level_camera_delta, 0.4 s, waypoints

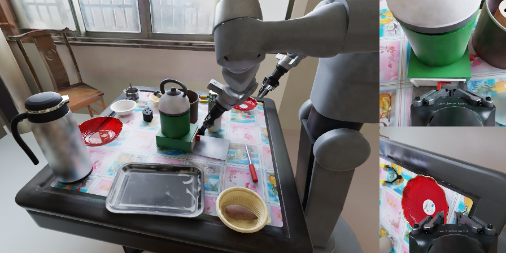R 399 543 1087, -50 86 -7, 85 51 13, 20. L 41 548 740, -47 87 15, 30 0 95, 0. Camera 599, 0 57 82, 100 0 0

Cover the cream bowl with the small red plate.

R485521496500500500501 L493500483500500500500
